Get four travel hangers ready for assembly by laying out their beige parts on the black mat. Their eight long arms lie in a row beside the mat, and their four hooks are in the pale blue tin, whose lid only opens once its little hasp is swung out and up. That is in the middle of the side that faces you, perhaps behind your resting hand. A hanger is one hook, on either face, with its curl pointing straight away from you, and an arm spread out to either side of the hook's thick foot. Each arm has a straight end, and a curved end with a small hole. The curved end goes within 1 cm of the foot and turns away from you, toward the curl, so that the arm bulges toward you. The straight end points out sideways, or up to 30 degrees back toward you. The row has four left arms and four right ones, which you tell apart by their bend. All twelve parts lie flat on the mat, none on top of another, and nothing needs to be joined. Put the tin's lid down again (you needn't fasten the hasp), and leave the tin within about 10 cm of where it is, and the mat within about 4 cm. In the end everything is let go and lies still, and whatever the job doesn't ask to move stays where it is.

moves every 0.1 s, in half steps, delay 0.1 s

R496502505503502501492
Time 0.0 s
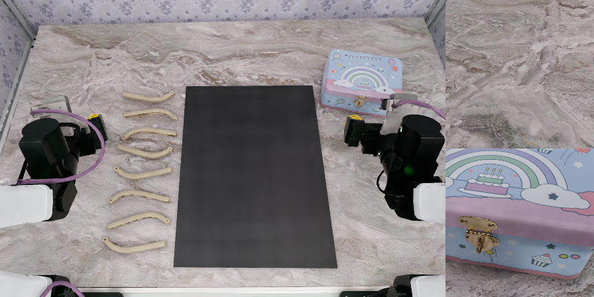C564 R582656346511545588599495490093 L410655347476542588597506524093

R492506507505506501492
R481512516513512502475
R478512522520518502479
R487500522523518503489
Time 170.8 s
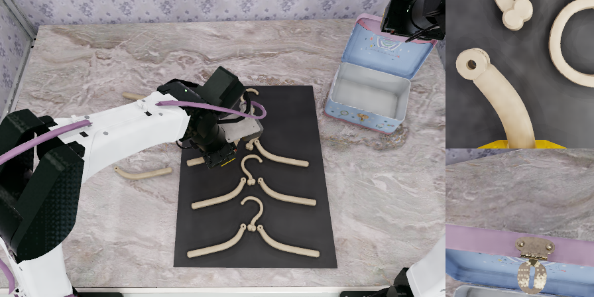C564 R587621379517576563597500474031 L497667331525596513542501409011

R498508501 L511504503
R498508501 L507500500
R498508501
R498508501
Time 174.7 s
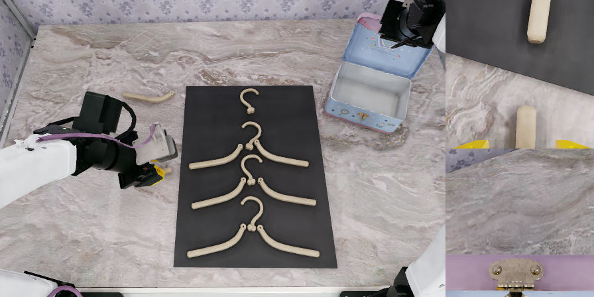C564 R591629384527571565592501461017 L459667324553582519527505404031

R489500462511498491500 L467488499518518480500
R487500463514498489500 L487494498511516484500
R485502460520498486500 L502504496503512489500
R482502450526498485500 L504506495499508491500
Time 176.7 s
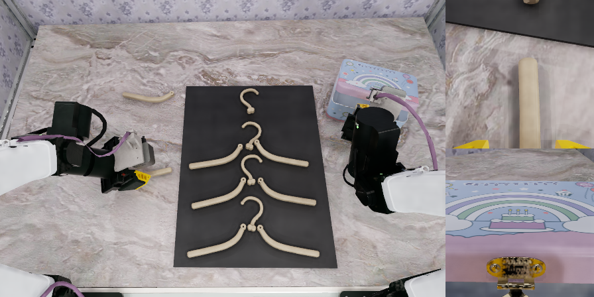C564 R577653348537535586592497462017 L454668323563576518520507402031

R491516493513500499500
R491508496513500499500
R494494501513500499500
R492492502511500498500
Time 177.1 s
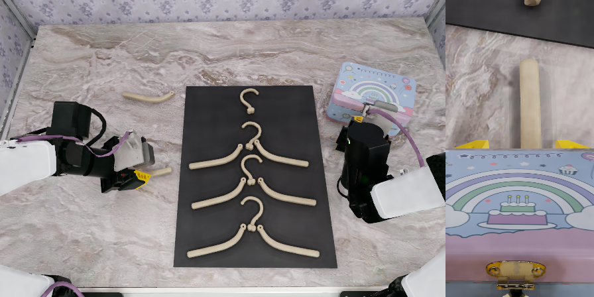C564 R577659346537534586592497462017 L454668323563576518520507402031

R493492504509498499500
R492498502509498499500
R492502502506498499500
R492502502506498499500
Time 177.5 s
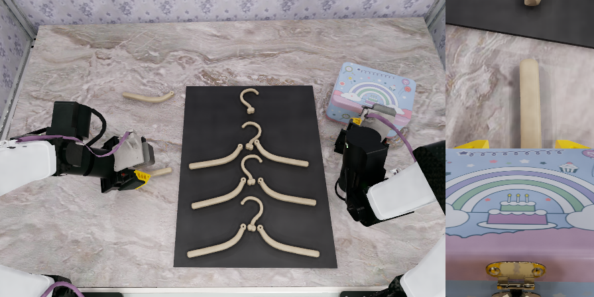C564 R577661346537532587592498461017 L454668323563576518520507402031

R492500502506498499500
R492498502506498499500
R492498502
R493498500
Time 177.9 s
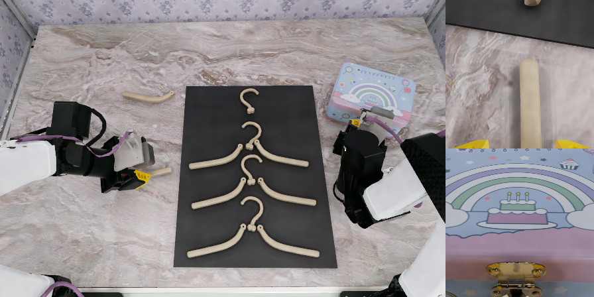C564 R577662346538530587592499460017 L454668323563576518520507402031

R493498500
R493498500
R493498500
R493498500
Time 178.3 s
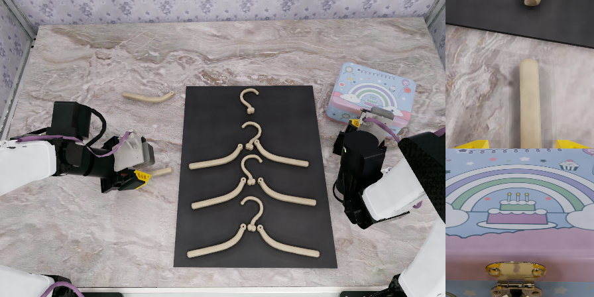C564 R577662346538530588592499460017 L454668323563576518520507402031

R493498500
R494498501
R494498501
R494498501
R495498503
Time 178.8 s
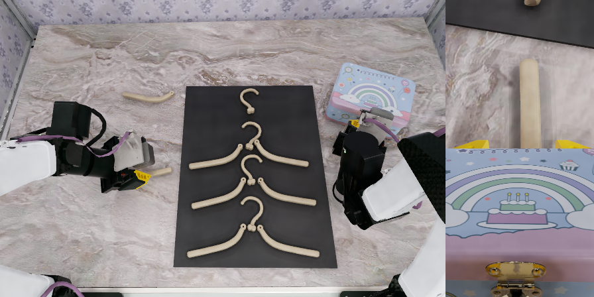C564 R576662346538530588592499461017 L454668323563576518520507402031

R497498502
hold
hold
hold
R499498503499500498490 L500514496493500500500
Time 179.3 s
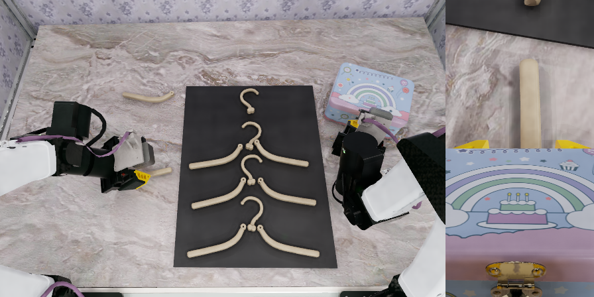C564 R576662346537530588592499461017 L454668323563576518520507402031

L499526491488500500500
L500532488486500499500
L498538485482500501500
L498538485484500500500
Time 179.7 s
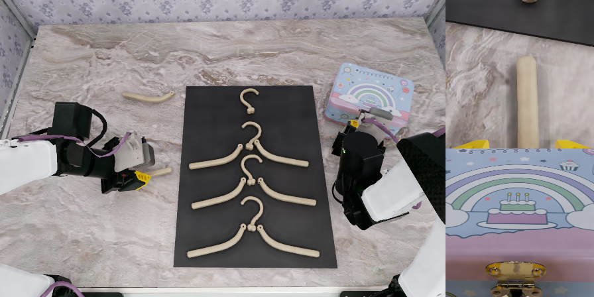C564 R576662346537530588592499461017 L454669322562576517520505402031

L499534487484500500500
L499534487484500500500
L499534487484500500500
L499522491490500499469
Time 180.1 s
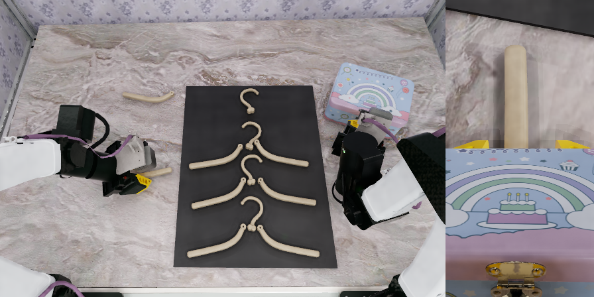C564 R576662346537530588592499461017 L454673321562577513520500402031

L500512496496500500469
L500504500497500499488
L500502500500500500489
L501488506504500500489
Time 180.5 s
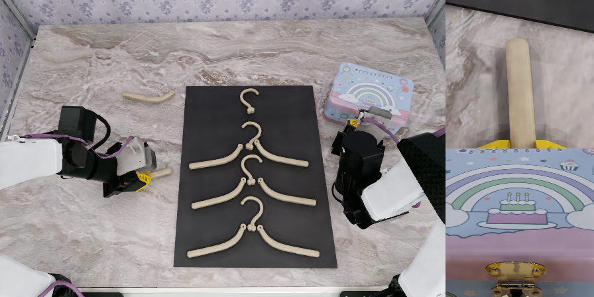C564 R576662346537530588592498461017 L454673320562577512520499402011

L502474511509500499489
L515456526513504499490
L531442540516508500490
L532448541513508499490
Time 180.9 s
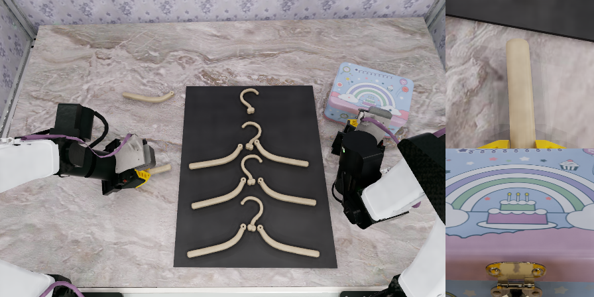C564 R576662346537530588592498461017 L455669323563576517519506402011

L547456547507510500490
L556470546498512501490
L568478550492514502490
L549498536488508503490
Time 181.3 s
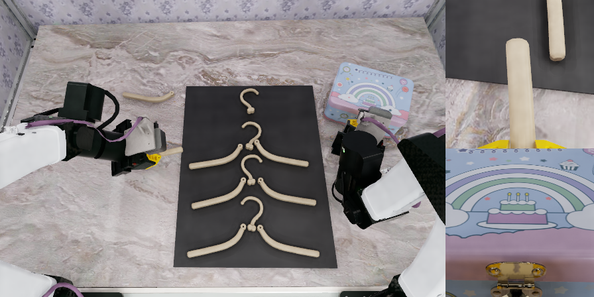C564 R576662346537530588592498461017 L463661331565574518511514402011

R502500499501500502522 L546512530481508504490
R502500499501500502522 L551516530480508505490
R500498500501500502516 L563514543483512506490
R496492493 L569512545483514506490
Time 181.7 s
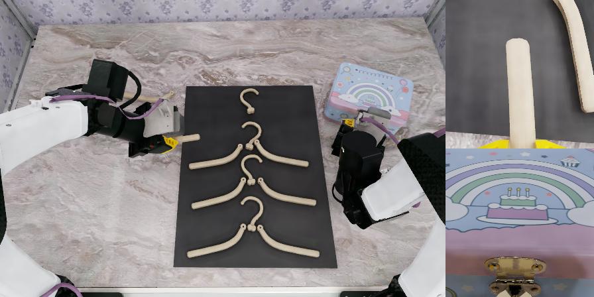C564 R576663346537531587592496462037 L472659338566574511504511401011

R494490487505500504500 L568514543483514506490
R492488484505500504500 L556518534482512509490
R490484464 L555522530482512509490
R490478448 L557522529482514509490
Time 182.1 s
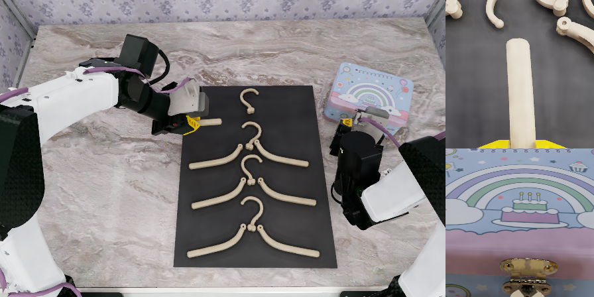C564 R574661345536530588593497464037 L483658347567574505496510401011

R494482452502506503500 L546524522484510508490
R500478458500508504510 L541526517484512508490
R507482461496510505510 L535528512482512509490
R508482458495510503505 L537528515485512509490
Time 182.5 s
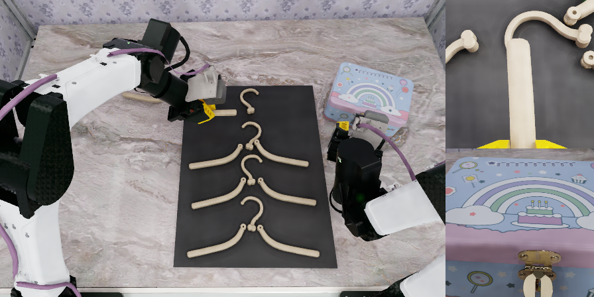C564 R570656340534529590594498465044 L492657353566575499491507401011

R508486463495508503507 L533530508486512508490
R511502463489508502507 L525530499484510508490
R512510465488508500500 L520532498485510507490
R512508469491508501500 L515532498485508507490
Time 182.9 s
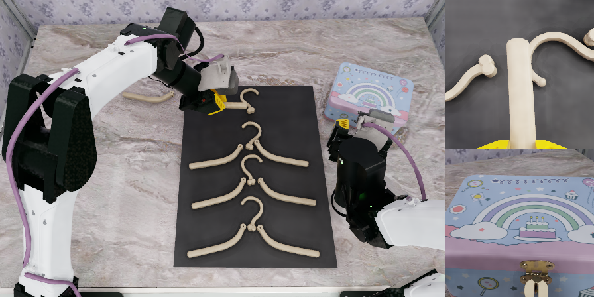C564 R569650337534529590594499465053 L497656357565576495487505401011

R511508472491508501500 L516532495487508506490
R513510478494508501500 L514532492487506506490
R511504479497508502500 L514532492489508504490
R508502481497508502500 L516530495489508504490
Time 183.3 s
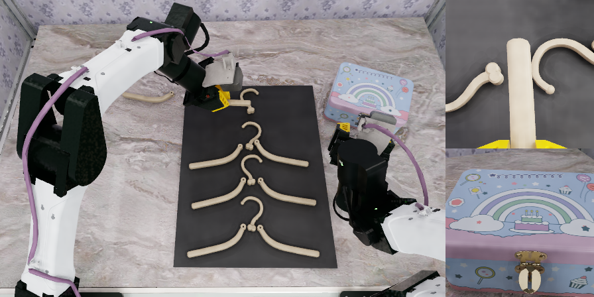C564 R569649335534531588593497465053 L499657359564576493485504401011

R506498483499506503500 L515532498490508506490
R509498488499506503500 L510532494489506504490
R511502491499508503500 L503534486489504504490
R510504494500508504500 L502534485489504504490
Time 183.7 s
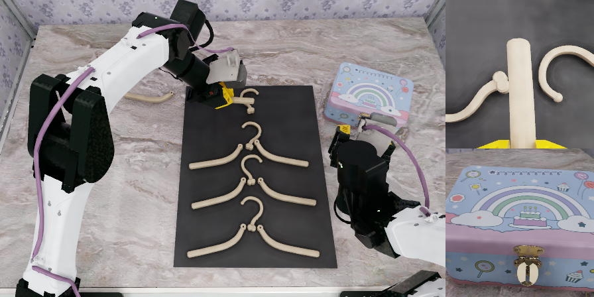C564 R569648333534533588594496465053 L501656360564576492483504401011

R509502495502508503500 L502534487489504504490
R508498498505506504500 L502534487489504504490
R508498498505506504500 L503530489490504503490
R506498499505506504500 L502518492495502503490
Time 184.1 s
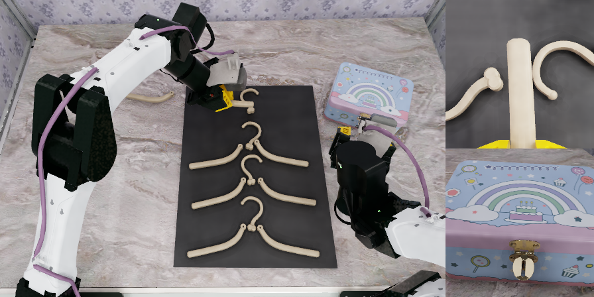C564 R569649332535534587593496464053 L501660359562577488482499402011

R506498499504504502500 L502502496
R504498500 L503494501
L502494503
L500494504
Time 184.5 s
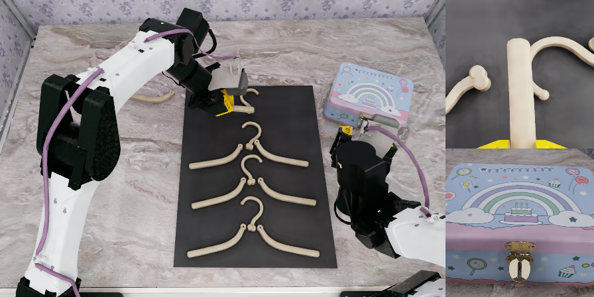C564 R570649332537533587593497462053 L501661358562578487482498402011

L499496503
hold
R501504497
R501506497
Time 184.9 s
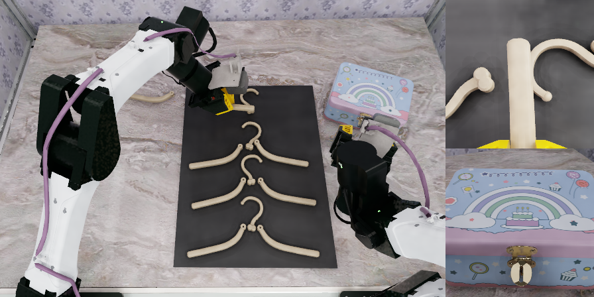C564 R569648333536532587593498462053 L501661358562577487482498402011

R501506497
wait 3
L518498499502500499490
L536496494503502498490
L566492493505502497490
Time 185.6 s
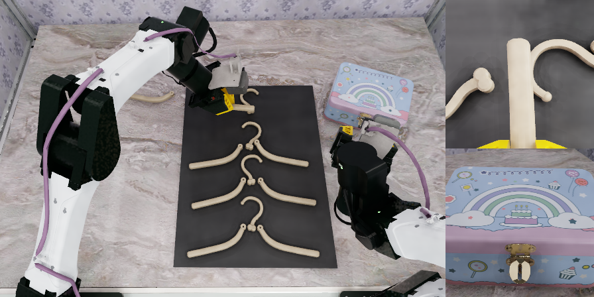C564 R570649332536532587593498462053 L502661357562577487481498402011

L586488495509502495490
L599486501510500494490
L575494509509498495490
L572500515509496495490
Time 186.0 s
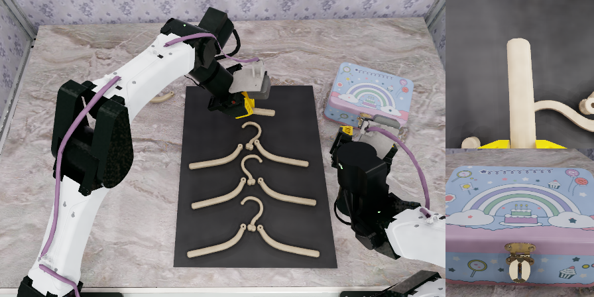C564 R570649332536532587593498462053 L515658353563576485476501403011

L573502517509494495490
L586500516510494494490
L571500513509496495490
L568522508503496498490
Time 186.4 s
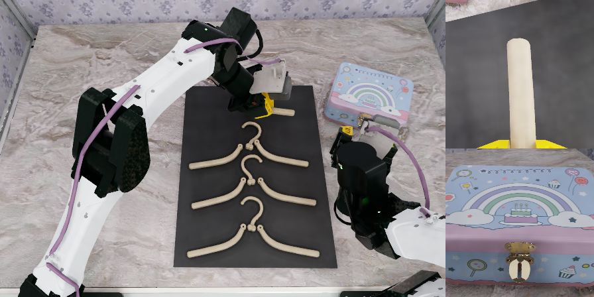C564 R570649332537532587593498462053 L527657352564575486474505403011

L557544510501494502490
L536564509496494505490
L516572504492494510490
L506550506494494506490
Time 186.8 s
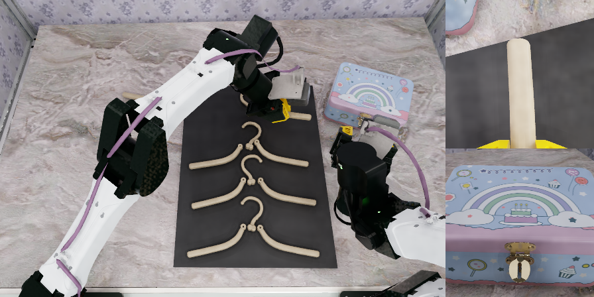C564 R570649332537532587593498462053 L534663352564575486474504404011

L503522510498494504490
L503506510499494503490
L503504510501494502490
L501508506499494503490
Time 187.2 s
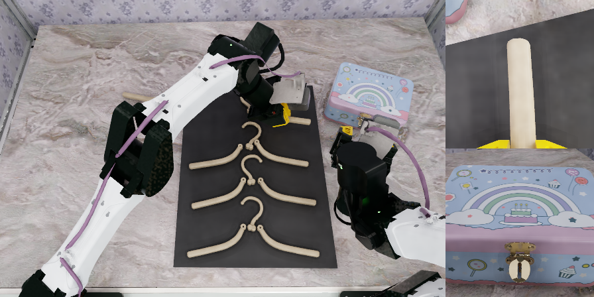C564 R570649332537532587593498462053 L534666353564576485474503403011

L499512505499494503490
L498526501496496505490
L496538498494498506490
L499538498495498503490
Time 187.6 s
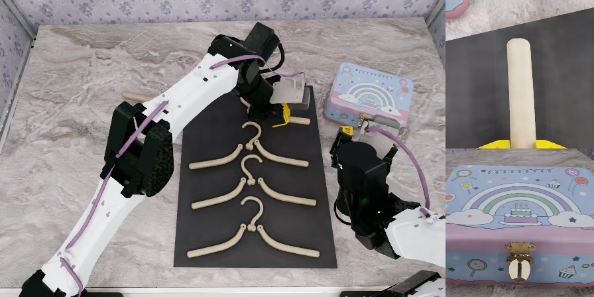C564 R570649332537532587593498462053 L534667353563577486476501403011

L499534498495498503490
L499524498
L500526500498500501490
L502506503502500499521
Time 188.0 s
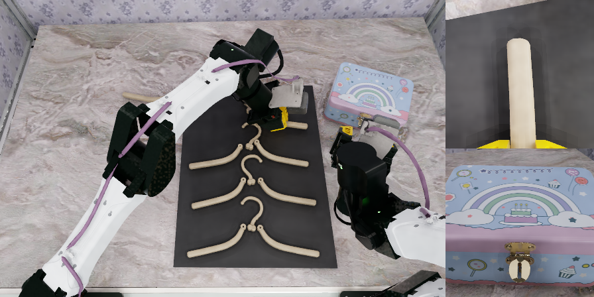C564 R570649332537532587593498462053 L533671352561578484477498403011

L508480509507500496521
L509464511510500494517
L510450513511500491500
L503422517515500491500
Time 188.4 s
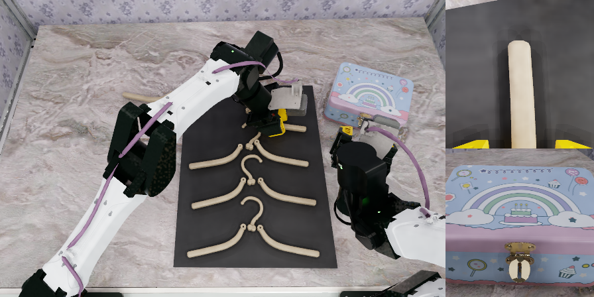C564 R570649332537532587593498462053 L533672352560578483477497403031

L495392522519498489500
L468382529519496493500
L443374534520494498500
L433388533517494501500
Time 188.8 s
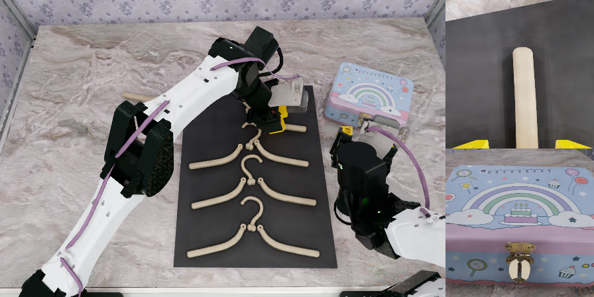C564 R570649332537532587593498462053 L532667353561578486478500403031

L416418534515492505500
L405446529512494509500
L402462524511494510500
L405458529516496507500
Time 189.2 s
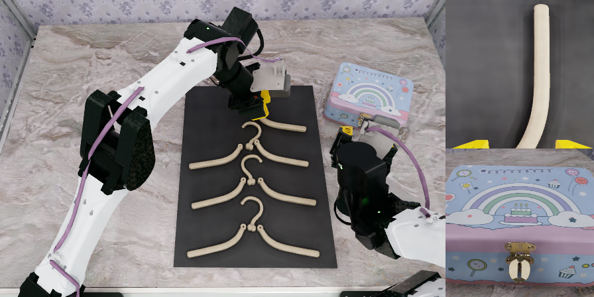C564 R570649332537532587593498462053 L520661357558581491483501401031

L407454532517496506500
L409450536521498504500
L412450539521498504500
L409454539521498504500
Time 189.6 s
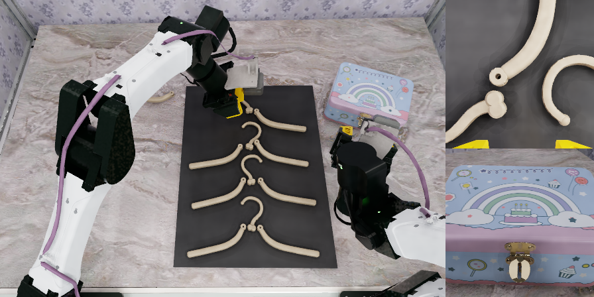C564 R570649332537532587593498462053 L505663360553584493488499401031

L409456539521498504500
L408456537519498505500
L411456537520500506500
L408456534520500506500
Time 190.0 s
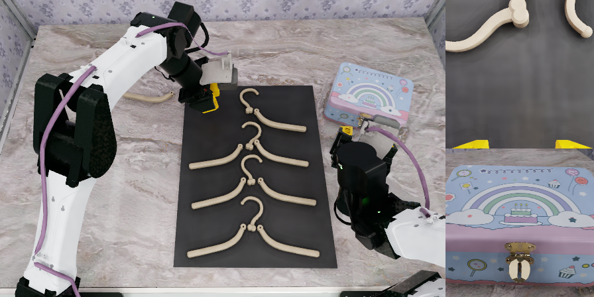C564 R570649332537532587593498462053 L491664365550587497493501400031

L407458528517500509500
L405460524515498510500
L403460525515498510500
L403462521513498511500
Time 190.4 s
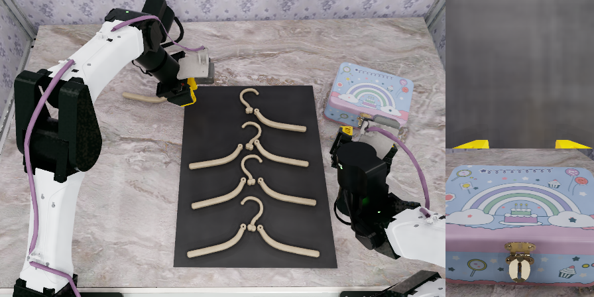C564 R570649332537532587593498462053 L475665371545589503497504400031

L402462519512500512500
L408464518511500510500
L434460511510502508500
L450472509509504507500
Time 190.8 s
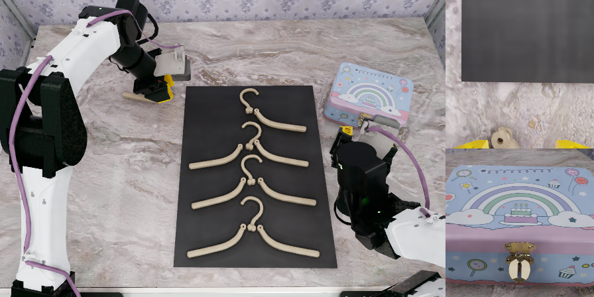C564 R570649332537532587593498462053 L463665374541591505500505400031

L460480508506504506500
L462488507505504504500
L462494507503502505500
L464498506
